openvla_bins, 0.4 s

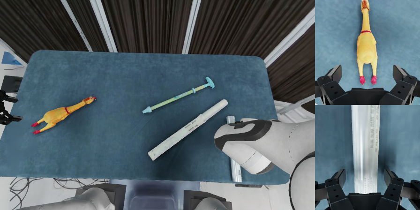R 362 200 803, 0 38 92, 100 6 -2, 64. L -573 18 693, 31 21 93, 49 80 -34, 85. Camera 844, -1 -38 -92

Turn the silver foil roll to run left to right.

128 128 128 128 128 128 73 128 128 127 128 128 128 255
